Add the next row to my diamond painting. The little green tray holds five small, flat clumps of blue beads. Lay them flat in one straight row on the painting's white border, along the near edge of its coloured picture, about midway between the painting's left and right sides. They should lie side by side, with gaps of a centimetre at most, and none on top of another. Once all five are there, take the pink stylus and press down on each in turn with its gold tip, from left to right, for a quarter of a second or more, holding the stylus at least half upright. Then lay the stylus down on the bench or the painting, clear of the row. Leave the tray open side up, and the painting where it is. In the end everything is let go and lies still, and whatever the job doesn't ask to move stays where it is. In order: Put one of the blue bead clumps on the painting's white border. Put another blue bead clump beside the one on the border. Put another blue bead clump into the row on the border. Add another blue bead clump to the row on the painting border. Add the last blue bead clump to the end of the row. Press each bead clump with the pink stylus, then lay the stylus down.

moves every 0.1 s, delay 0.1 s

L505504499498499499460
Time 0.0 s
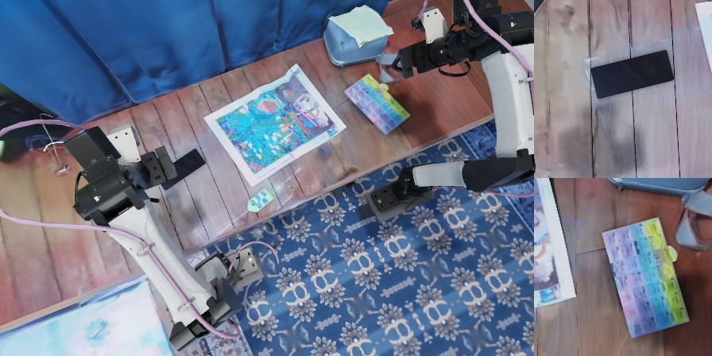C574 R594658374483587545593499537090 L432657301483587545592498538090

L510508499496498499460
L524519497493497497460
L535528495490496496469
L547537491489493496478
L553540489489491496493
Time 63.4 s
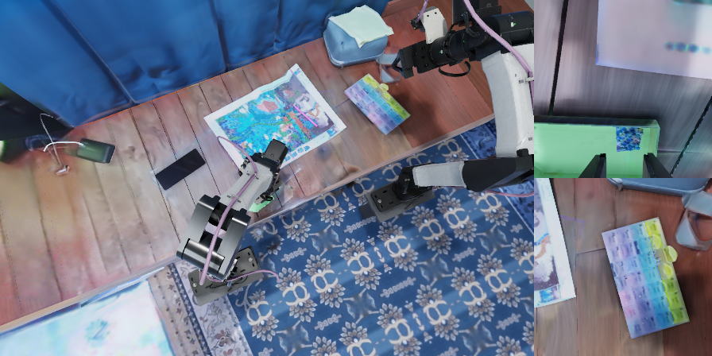C574 R594658374483587545593499537090 L499727302500600499577500564018

L500511498500503500500
L500513498499503501500
L500514499499503501500
L500512499498503501500
L500511497498503501500
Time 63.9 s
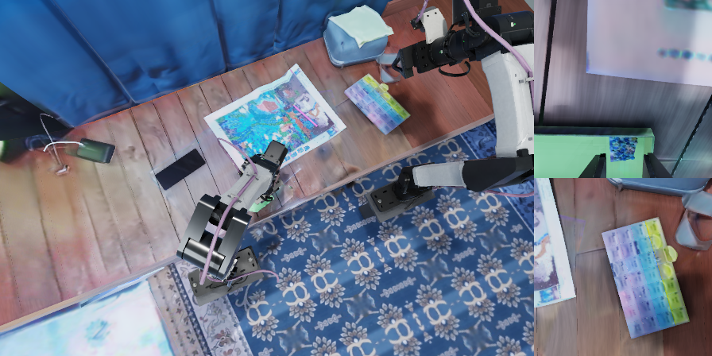C574 R594658374483587545593499537090 L499729303501600502577498564018

L499510496497502501500
L499509495497502501500
L499508495497502501500
L499508494497502501500
L499507495497502501500
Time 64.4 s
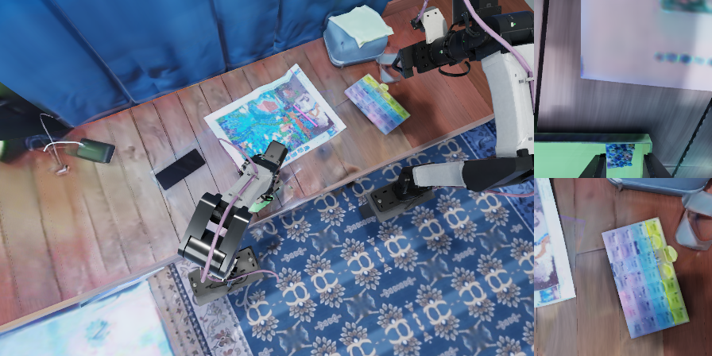C574 R594658374483587545593499537090 L499730303501600501577499563018

L500505497
L501502499
hold
hold
L501502500
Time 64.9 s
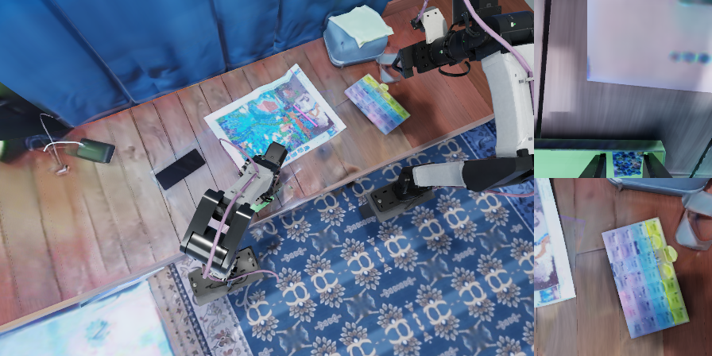C574 R594658374483587545593499537090 L498732302500600499578501562018

L501504500
L500504500
L500503499
L500502499
L500502499
L500502499
L500502499
L501502499
L500502499
L500502498
L500502498
L500502498499500500492
L499501498499500500492
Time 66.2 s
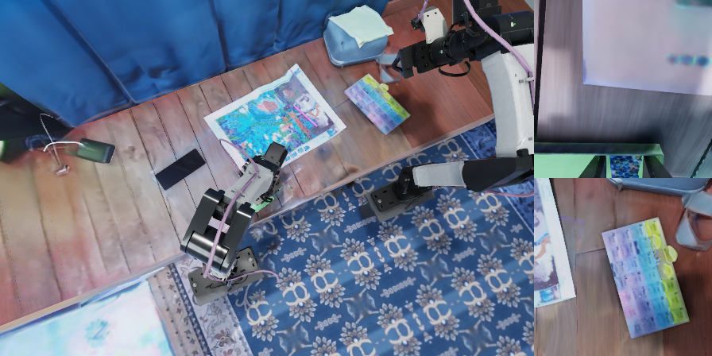C574 R594658374483587545593499537090 L499732302500600500578500562016

L499501498499500500495
L500502498
L500501498
L500501498
L500500498
L500498498
L499493498
L499488498
L500481498499504500500
L500474498499509500500
L502464503500519500500
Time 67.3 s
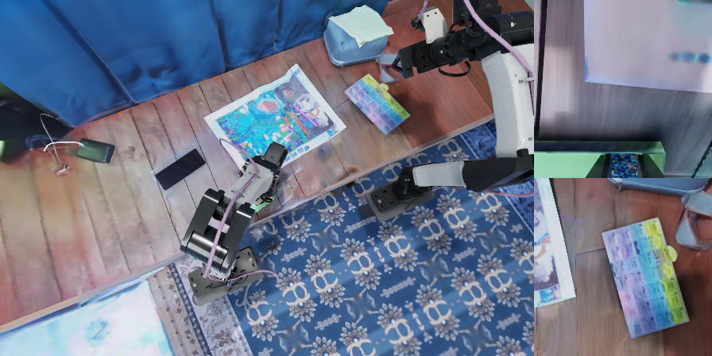C574 R594658374483587545593499537090 L498732301499600498580501561013

L504457509502527499500
L510461519502536499500
L513468525501542499500
L516479530500547500500
L517489531499550501500
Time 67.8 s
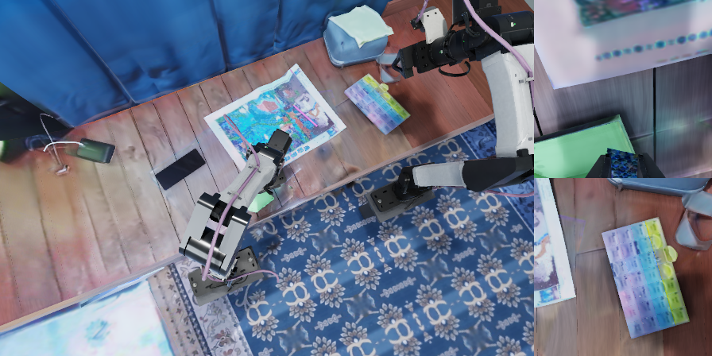C574 R594658374483587545593499537090 L502721308501600501596499529013

L517494530499553501500
L518492531499555501500
L519490533500556500500
L520490534500555500500
L518496529500553500500
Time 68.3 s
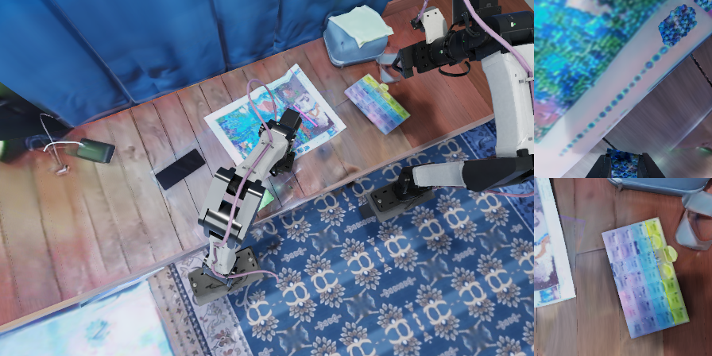C574 R594658374483587545593499537090 L508722322500600499595499468013

L516501524500550500500
L511508514500545501500
L508511508500541500500
L506510505501530500500
L506508507502521499500
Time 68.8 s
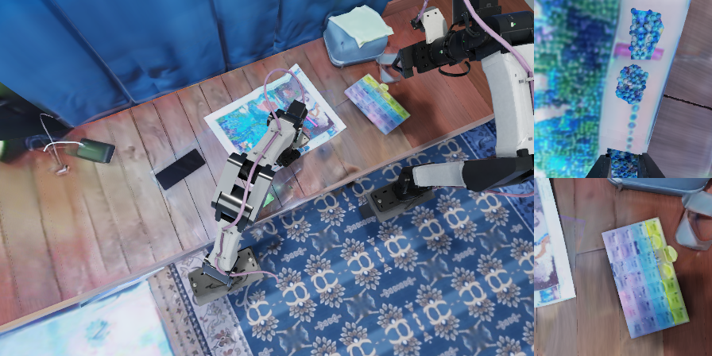C574 R594658374483587545593499537090 L512727329499600496564498423013

L505506506502512499500
L504504504502507499500
L503502502502504500500
L503499502
L503497503
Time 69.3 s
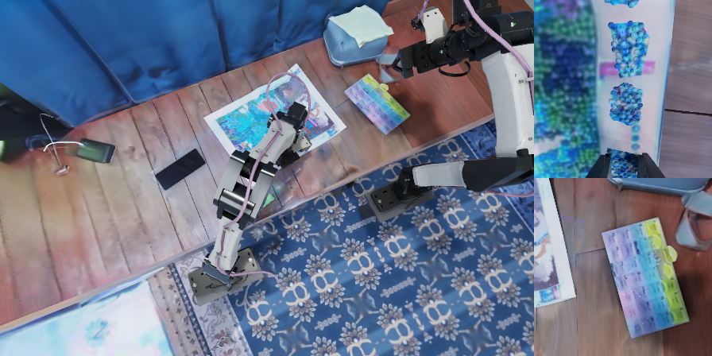C574 R594658374483587545593499537090 L512730330500600497553498415013

L503496503
L503496502
L503496502
L503496502
L503496502
L502496503
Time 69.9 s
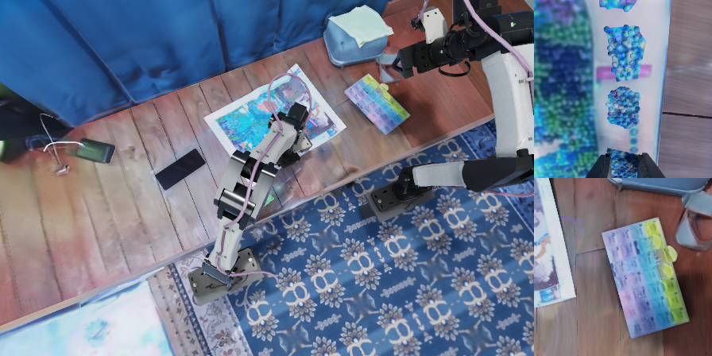C574 R594658374483587545593499537090 L513730330499600498552498415013

L501496503
L501496503
L501497503
L501497502
L500498501
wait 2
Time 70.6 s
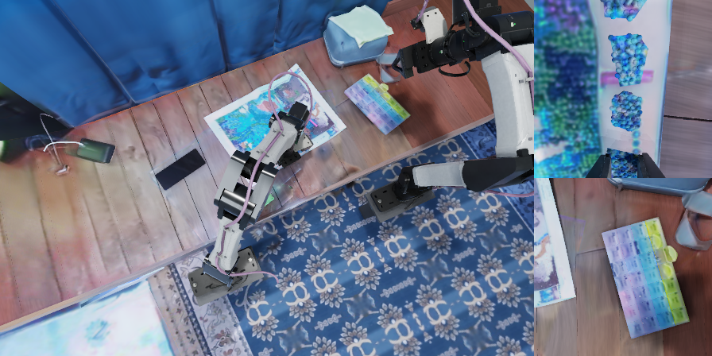C574 R594658374483587545593499537090 L514730331500600499552499415013

hold
L499502499
L500505498
L499508498
L499510498
L499510497
L499509496
L499509496
L498508496
L498508496
L498508495
